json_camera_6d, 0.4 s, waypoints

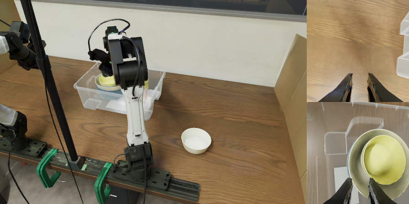R -218 -132 1038, -42 41 81, 35 -75 56, 21. L -497 -158 1012, 6 22 97, 100 6 -8, 20. Camera 728, 1 -79 -62
{"right": {"position": [-0.218, -0.132, 1.038], "rotation": [-0.839, -0.517, -0.170, 0.351, -0.753, 0.557], "gripper": 0.021}, "left": {"position": [-0.497, -0.158, 1.012], "rotation": [0.076, -0.974, 0.215, 0.995, 0.062, -0.075], "gripper": 0.020}}

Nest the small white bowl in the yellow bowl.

{"right": {"position": [-0.100, -0.084, 0.963], "rotation": [-0.603, -0.773, 0.197, 0.783, -0.528, 0.327], "gripper": 0.020}, "left": {"position": [-0.497, -0.158, 1.012], "rotation": [0.077, -0.974, 0.215, 0.995, 0.062, -0.074], "gripper": 0.021}}
